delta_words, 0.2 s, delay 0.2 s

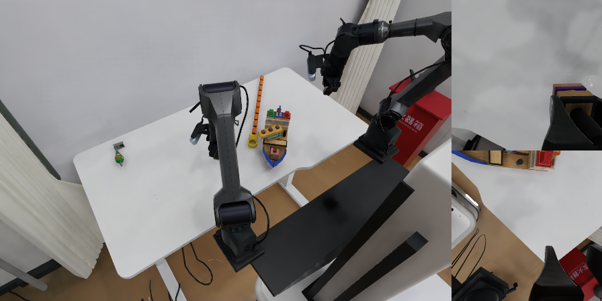R 354 625 815, 5 98 20, 9 -20 97, 38. L -32 849 700, 1 100 -1, 28 0 96, 31. Camera 932, 0 77 64, 100 0 0

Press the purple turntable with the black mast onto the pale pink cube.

R right 0 tipaway 0 close 1 L right 54 up 22 away 15 tipaway 1 ccw 2 close 31
